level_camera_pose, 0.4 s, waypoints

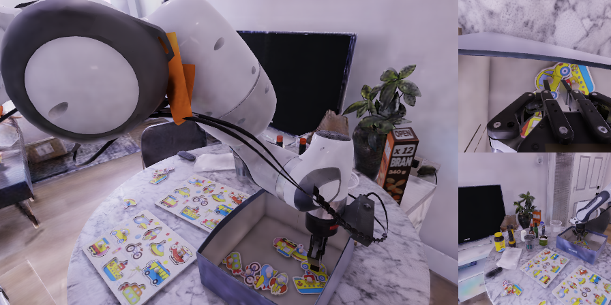R 184 568 435, -1 100 -7, -49 -7 -87, 22. Camera 599, -3 48 88, 100 6 0
R546642359499600493451493413022

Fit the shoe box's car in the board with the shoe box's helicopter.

R548644359501600494451495413023
